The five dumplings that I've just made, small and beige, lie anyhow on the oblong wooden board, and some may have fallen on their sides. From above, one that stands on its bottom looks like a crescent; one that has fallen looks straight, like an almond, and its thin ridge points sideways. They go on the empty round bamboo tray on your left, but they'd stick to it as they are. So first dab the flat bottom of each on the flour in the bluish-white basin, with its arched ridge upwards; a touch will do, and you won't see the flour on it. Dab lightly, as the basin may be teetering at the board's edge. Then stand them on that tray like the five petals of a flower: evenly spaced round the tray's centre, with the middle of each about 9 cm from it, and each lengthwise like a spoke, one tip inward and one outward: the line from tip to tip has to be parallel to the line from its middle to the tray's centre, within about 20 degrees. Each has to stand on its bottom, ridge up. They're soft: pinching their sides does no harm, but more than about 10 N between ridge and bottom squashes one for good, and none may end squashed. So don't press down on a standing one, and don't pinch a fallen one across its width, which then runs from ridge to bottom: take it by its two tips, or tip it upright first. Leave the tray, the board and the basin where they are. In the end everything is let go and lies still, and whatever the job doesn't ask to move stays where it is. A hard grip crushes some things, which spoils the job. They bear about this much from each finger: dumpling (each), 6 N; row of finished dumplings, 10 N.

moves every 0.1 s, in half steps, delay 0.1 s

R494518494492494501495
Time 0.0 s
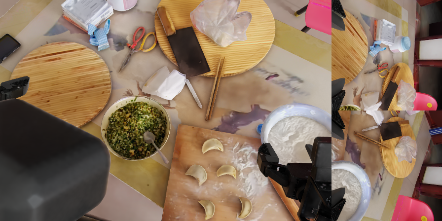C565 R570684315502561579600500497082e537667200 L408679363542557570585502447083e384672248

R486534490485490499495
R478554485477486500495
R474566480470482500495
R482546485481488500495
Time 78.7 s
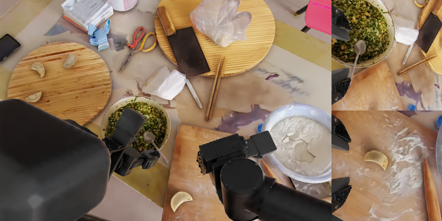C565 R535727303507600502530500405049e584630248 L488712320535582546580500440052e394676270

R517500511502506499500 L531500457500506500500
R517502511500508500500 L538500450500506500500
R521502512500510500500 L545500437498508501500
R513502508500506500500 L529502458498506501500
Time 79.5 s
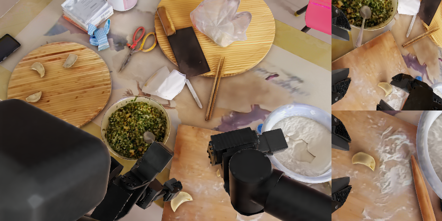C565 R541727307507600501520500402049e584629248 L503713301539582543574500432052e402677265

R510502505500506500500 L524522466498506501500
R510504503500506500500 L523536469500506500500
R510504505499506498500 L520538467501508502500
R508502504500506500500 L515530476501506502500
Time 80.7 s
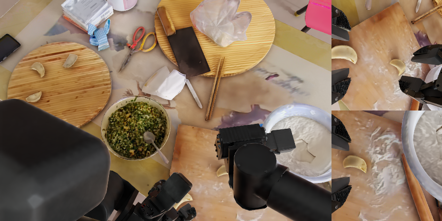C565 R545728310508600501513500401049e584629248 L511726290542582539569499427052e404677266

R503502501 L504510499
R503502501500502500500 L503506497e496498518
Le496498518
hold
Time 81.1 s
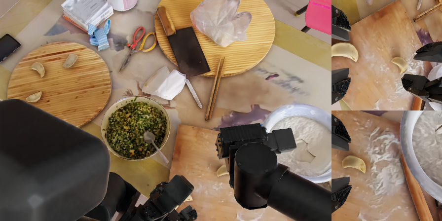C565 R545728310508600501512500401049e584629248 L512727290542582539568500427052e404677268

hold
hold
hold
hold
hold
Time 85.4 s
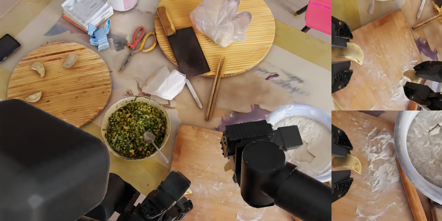C565 R550722310509600500515498401024e586625245 L509723292539582541574498433025e403677271

R543448514498494501500 L482466515497490497500
R553458517499492498500 L480470516496490495500
R566466519499492498500 L475472520496488495500
R565474515497494499500 L473476520496486495500e483500476
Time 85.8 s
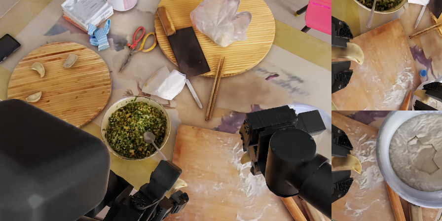C565 R560713312509600499521497402024e589619242 L505717296538582543579495439025e400677269

R570484517499494496500 L473478520496488495500e480500475
R570494517497494499500 L469484522496488495500
R572498517497496499500 L468486524498488494500
R575498520499496498500 L468492524499488496500
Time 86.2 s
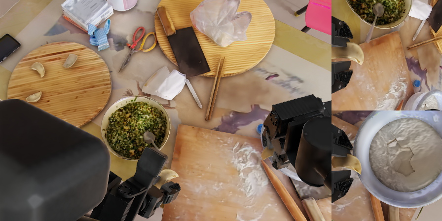C565 R574711315510599497526494404024e589616240 L499713301538581544584490447025e395676266

R574498518499494498500 L468496524497488497500
R572498517499494498500 L468498524496490495500
R571502519499494498500 L467498527498490494500e472494480
R573506521497494497500 L465500527499488496500e476494475
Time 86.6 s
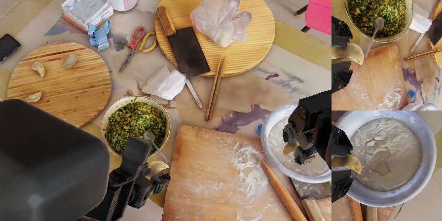C565 R588711318511599496532493405024e589615242 L493712306537581545587487453025e389675265

R571506519497494497500e494516524 L466500525499488496500
R563522516499494498500e490522525 L466500525499490496500
R559542511497494499500 L465500527499490498500
R551548507497494499500 L467500527499490498500
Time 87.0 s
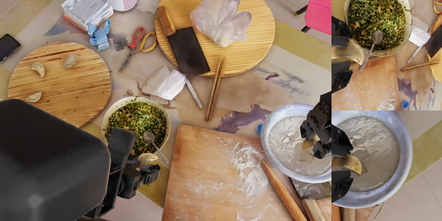C565 R601716322513599496537491408024e587619248 L486713311535581548591485460025e384674262

R540550505497496499500 L462500531499488496500e480492475
R533556503497496497500 L455500533498484494500e477490470
R517552500 L450500537499482496500
R507540495 L450500539499484498500
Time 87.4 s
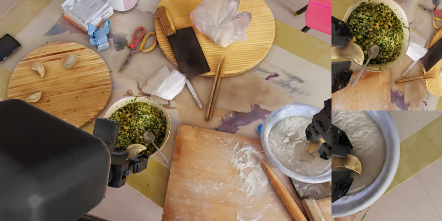C565 R608727324515599495540489409024e585623255 L476713319531580550594481471025e379672259

R502524495 L450498539499484498500
R499514496 L450500539501484497500
R497508497 L452500538501486497500e484490478
R497506497 L450500537499484498500e490494478
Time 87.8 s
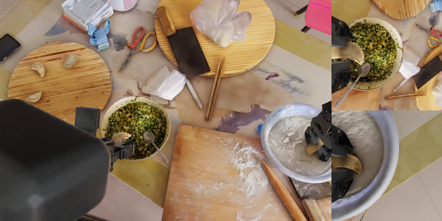C565 R608728324515599495539489409024e584624256 L468713326528580553596480480025e375670257

R497490497 L450498539499482498500
R497476497 L452498538500484500500
R488452496501498502500 L452498538501486502500
R475436496503496501500 L451500536501486502500
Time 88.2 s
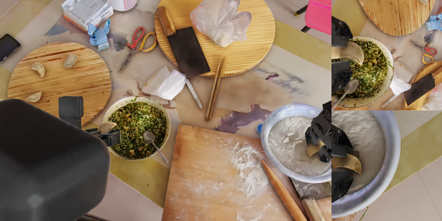C565 R607724322514599494540488409024e585622253 L458712334522580556598480491025e373669255

R477452502 L468502524500490500500
R461462497503494503500 L473502520500492500500e504500488
R448462487503494503500 L471500521501490502500e507502489
R441458483503492501500 L468500524501488502500
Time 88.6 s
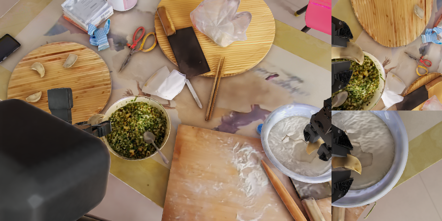C565 R599714319514599496543490410024e588618246 L451712339516580558598481499025e372669254

R459474491501494502500 L480500516500494500500
R454488489501494502500 L480502516500494500500
R442494480503494501500 L473504520501492502500
R428496477503492501500 L468504524499490503500
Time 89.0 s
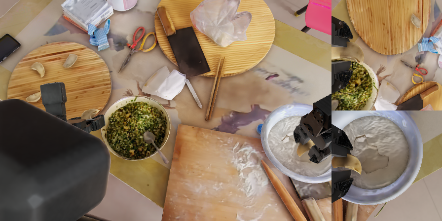C565 R590711317513599498547492412024e589615241 L447713343513580559598481503025e372669254

R452498483 L478502516499492503500e511504494
R452500483501496502500 L480502520501492502500e513506493
R441500479501496502500 L474506522501490502500
R429500472501492502500 L466510525501490504500
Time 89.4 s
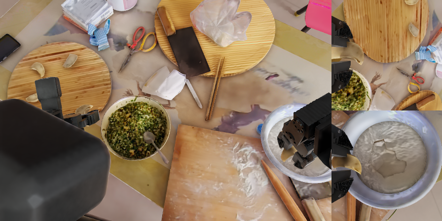C565 R579711313512599499549493413024e590615237 L442714346508581558598483510025e374669254

R451500481501494502500 L479506518501494502500
R453500481501494502500 L481506518501492502500
R443502478 L476510523501490504500e516506498
R429504472501494502500e497516492 L471514525501490504500
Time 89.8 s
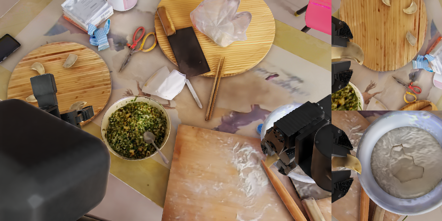C565 R568711309512599500552494415024e590615235 L437716350503581559598485515025e374670254

R451504481501494502500 L481508518501494502500
R450508484501494502500 L481510518501492502500
R443512482500494500500 L478516521501490504500
R427516475499492503500 L475518524499490504500
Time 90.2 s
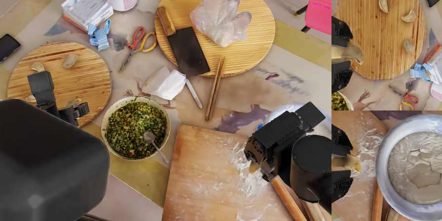C565 R557713305511599501556495417024e589617235 L432719353498581559597487521025e376670254

R453510481 L485510516501494502500
R453512481501496502500 L483510517501492502500
R444518480503496501500 L480518520499492503500
R429524472499492504500 L475520524499490504500
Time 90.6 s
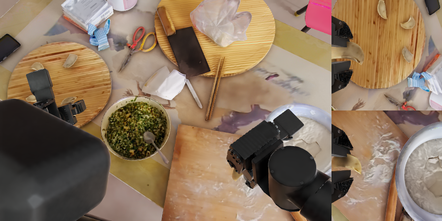C565 R546716302510599503558496419024e589621236 L428723356493581558596489526025e378671256

R453516481499494503500 L481510519501492504500
R455514482 L485512516501494502500
R444518480500496500500 L479518518499492504500
R428524471499492504500 L474522522499490504500
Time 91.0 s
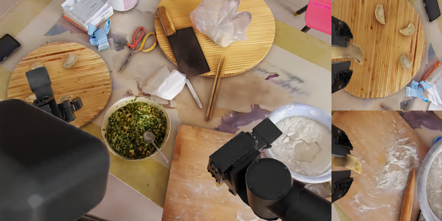C565 R536720298510599504561497421024e587626238 L424727360488581557595492532025e379672257

R454516478499494503500 L485512516501494502500
R457516479499496503500 L486514515501494502500
R445520482503496501500 L483522519499490504500
R430524472501494502500 L481528519499490504500
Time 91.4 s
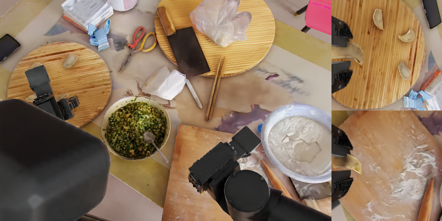C565 R525723295508600505564499423024e584632241 L420731363482581555593495537025e381673259

R453516476 L491516512501494502500
R462524482499496503500 L496520508499494503500
R463532486501494502500e484522521 L498526507499494503500
R462536482499494503500e483522523 L498526505499494503500
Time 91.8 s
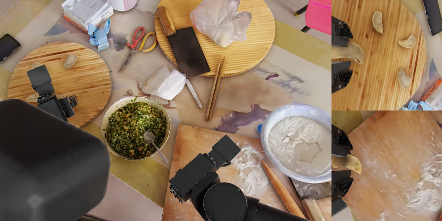C565 R515729291506600505567500426024e580639244 L418736364477582553591497542025e384674261

R473528489 L498520505501494502500
R481520494500498500500 L500514506e497500514
R490520495 L503512503501498502500e491498516
R497522499 L501508502
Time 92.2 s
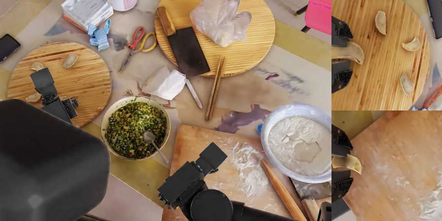C565 R511733289506600505569500427024e578642247 L417739365474581552589499546025e385674262

R497518499 L504508501
R498514501 L501506504
R498512501500498500500e500496513 L501504504
R500512500e500494513 L503504503
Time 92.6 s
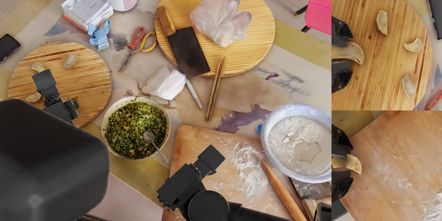C565 R511737289506600505569500428024e577643247 L417741365474581552589499546025e384674263

R501510502 L503504503
R501510502 L503504503e493498511
R500508500 L503502503e491498512
R499504498
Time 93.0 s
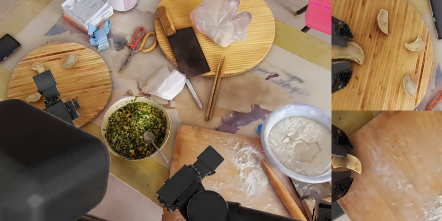C565 R511739289506600505569500428024e577643249 L417742365474581552589499545025e384674263

hold
hold
hold
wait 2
R501498502501500502522 L500498500500498500525
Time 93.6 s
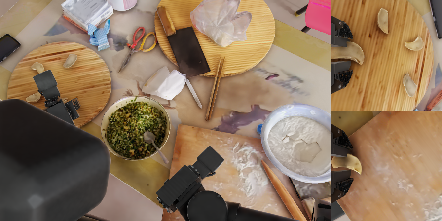C565 R511739289506600505569500428024e577643249 L418742365474581553589499545025e383674264

R500498500500500500522 L500496500500498500525
R500486500500500500517 L504472499501504497520
R499474503502500499507 L506446498502508495508
R506468504502498499500 L515438488505512490500
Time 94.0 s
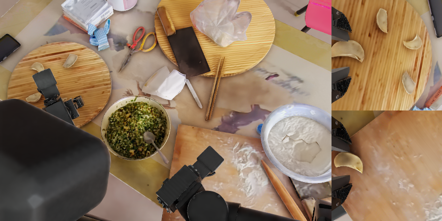C565 R511736289506600506569500428045e578642248 L419735365479581555591495542049e380672262

R509466507502496499500 L527442475506516487500
R511464507500496500500 L532448470505520485500
R514468510500496500500e515470507 L537452466503520486500
R520474514502494499500e517468507 L540456462504518488500e481488464
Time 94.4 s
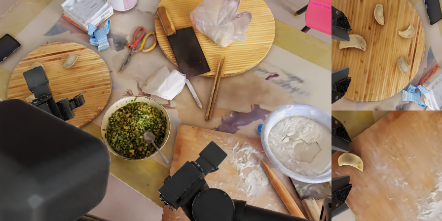C565 R513730290506600506571500430045e580639248 L425725360493581559594486531049e374670258

R522476515504494499500 L545460460503518486500e485488463
R516484509 L527476473503510490500
R516488509500496500500 L527478473502512493500
R522486513 L540472464501518491500
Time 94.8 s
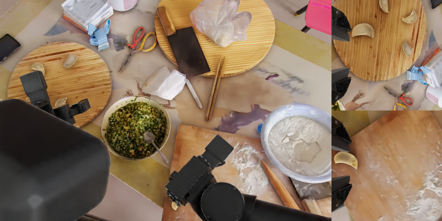C565 R516727291506600507574500432045e582634248 L433719354505579561595478521049e371668254

R529482522502496499500 L550466457502522487500
R521488516 L532480470501514491500
R520490514 L531490468500512494500
R524490515502496499500 L547490460499518492500
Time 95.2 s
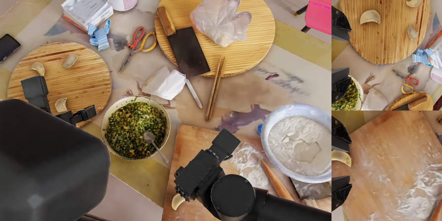C565 R520724294506600507575500434045e584630247 L441714347518578560595471509049e368666251

R531488521 L558490449499522492500
R521492512e507478502 L537494468501514496500e503498484
R520492514502498499500e507478502 L537500468501512496500e507502485
R526490512501496497500 L547500460501516496500
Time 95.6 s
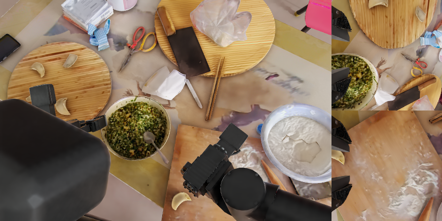C565 R525723297506599509577501436045e586626246 L451712340528577558594467498049e367665250

R531488516501496497500 L558500449499520496500
R519490512 L538500465499514496500
R521490516502498499500 L540498469499514498500
R524490515500496500500 L548498462500516500500
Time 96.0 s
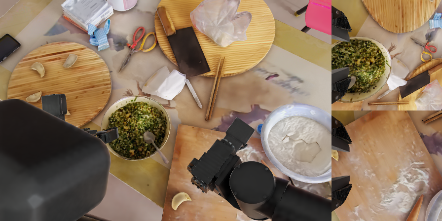C565 R529721299507599509578500438045e587623245 L460713332536577553593465488049e368666249

R533488520502496499500 L560496453500520500500
R522490515 L540496469502514499500
R522490513502498499500 L539496471503512501500e520510497
R524490513500496500500 L550498461501516504500e530516500
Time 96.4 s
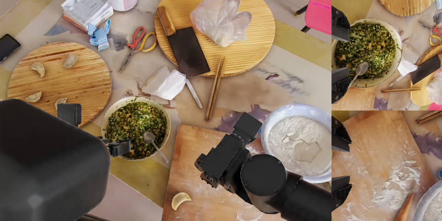C565 R534719302507599510580500440045e588620243 L469713324541577549591466477049e371667251

R530488519502496499500 L562496452501520502500
R520490514 L539498473501514502500
R522490513 L537500472502514506500
R524488515500496500500 L548500462503516508500
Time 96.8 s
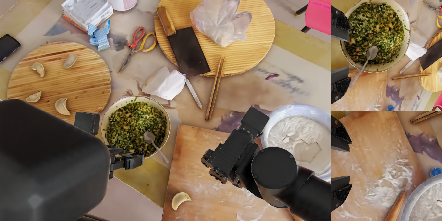C565 R538717304507599510581500442045e589618242 L478713317544578545589468467049e377670252

R532486518 L562498452503520508500
R520490514502498499500 L540498471503514503500
R522490513 L541496473504514505500
R524490515502496499500 L548500462506516511500
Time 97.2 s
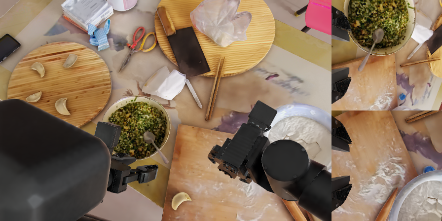C565 R542715307507599511583500444045e589616241 L487713309545579541586474456049e383673254

R532486518 L562496454507520508500
R521490512 L540496469504514505500
R522490515502498499500 L537504472505514509500
R525488517502496499500 L547514464508518512500
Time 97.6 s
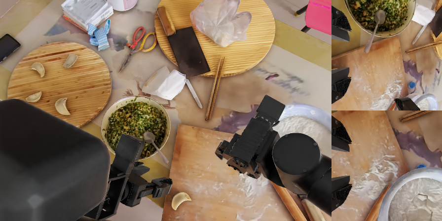C565 R547714309508599512584500446045e590614240 L496713302545581539582481446049e392676257

R532486518502496499500 L557512456508520512500e547510526
R529486517 L545524465510520511500e535506532
R528486518502496499500 L537532474510518509500
R524488515 L527534480508514510500
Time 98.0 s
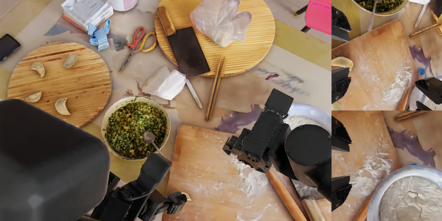C565 R553711313508599513586500449045e590613240 L505719295543582538575491434049e399677261

R521492512 L525526480506512506500
R513494508502498499500 L517516488506510504500
R509494507 L512514492503506503500e506500523
R510494505 L511514494503504501500e504500524
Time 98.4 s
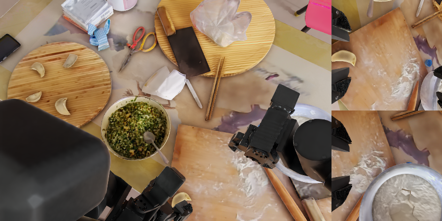C565 R556710314508599514587500450045e590612240 L510723291543582538570496429049e402677264

R510494505 L507516495503504503500
R508496504 L507512495
R506496504 L508508497503502501500
R504496505 L508508497
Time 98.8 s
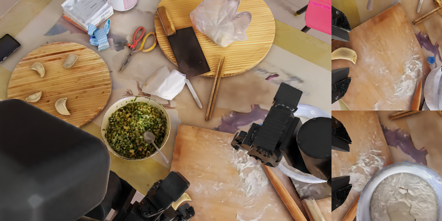C565 R557710315508599514587500450045e590612240 L510726291542582539569499428049e403677266

R504496505500498500500 L507508495503504501500e500500519
R503496503 L505508496e502498523
R503496503 L503506501
R501496502
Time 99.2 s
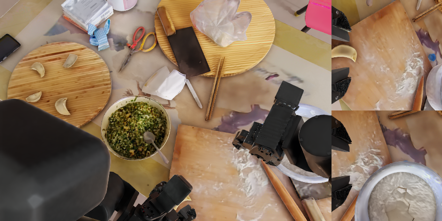C565 R558709315508599514587499451045e590612240 L511728290542582539568500427049e403677269

hold
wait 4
L502516499500500500495
L500532500500498500495
L498534501501498502495
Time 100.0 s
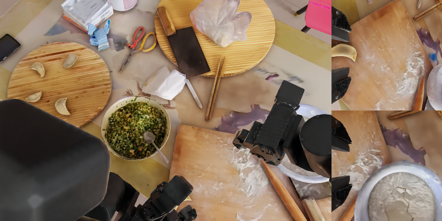C565 R558709316508599514587500451045e590612240 L512730290542582539568499427046e403677269

L496524501501498502495
L498520501500498500495
L499518498500500500495
L497518497500500500495e497498516
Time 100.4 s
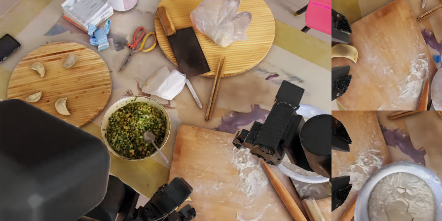C565 R558709316508599514587500451045e590612240 L512735290542582539569499428040e403677270

L497514499500500500495e496498518
L497514503501500502495
L498512501501500502495
L500512500500500500495
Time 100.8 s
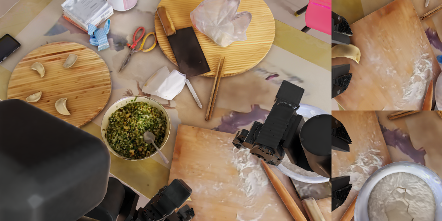C565 R558709316508599514587500451045e590612240 L512738290541582539569500428034e403677271

L501508502500500500495
L499504503500500500495
L498502501500500500495
L498500501500500500495
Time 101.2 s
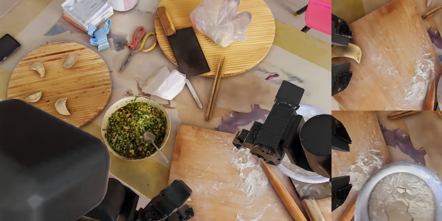C565 R558709316508599514587500451045e590612240 L512738290541582539569499428029e403677271

L498500501500500500495
L498500501500500500495
L500500500500500500495
L500500500500500500495
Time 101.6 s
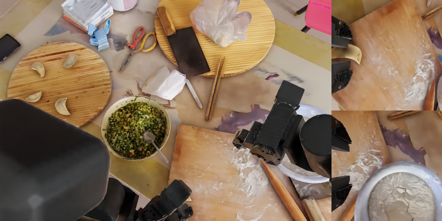C565 R558709316508599514587500451045e590612240 L512738290541582539569499428024e403677271

L500500500500500500495
L500500500500500500495
L500486500500500500508
L500472500
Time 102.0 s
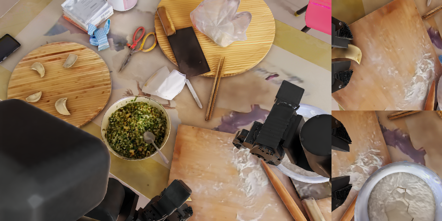C565 R558709316508599514587500451045e590612240 L511738290541582539569500428024e403677271

L501448502
L502432499
L504454501
L504484499
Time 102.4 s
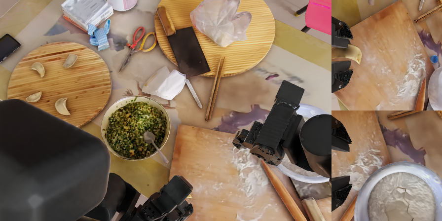C565 R558709316508599514587500451045e590612240 L512727290542582539569499428024e403677271

hold
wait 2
L490476512500502500500
L481452524500506500500
L464434553502508499500
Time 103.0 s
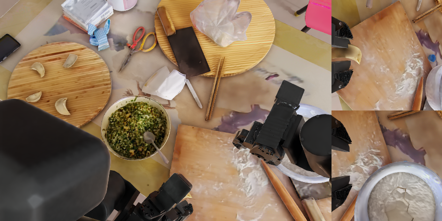C565 R558709316508599514587500451045e590612240 L510723291542583537567499426024e402676273

L451428571502512499500
L449452578504510501500
L453476572504508499500
L454490561502508499500
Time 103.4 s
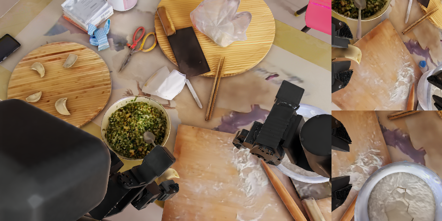C565 R558709316508599514587500451045e590612240 L500713304546582534561499421024e396674281

L469492545e475490520
L469494545503504501500e475488520
L462498548500508500500
L451498566503508501500
